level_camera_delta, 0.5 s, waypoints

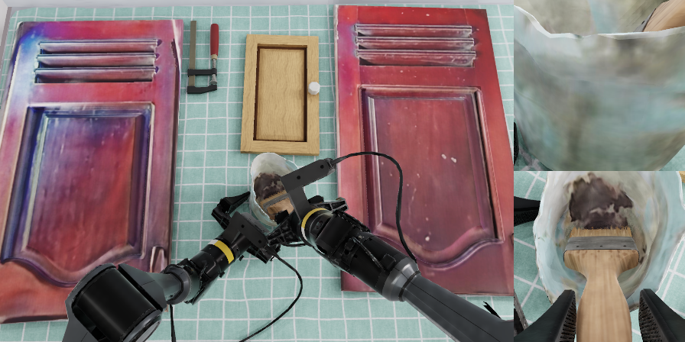R 67 800 206, -19 88 44, 90 -1 43, 36. L 14 909 231, 60 45 67, 74 1 -67, 97. Camera 933, 0 94 33, 100 0 0

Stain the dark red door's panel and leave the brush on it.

R499498500501500501483 L500500500500500500498
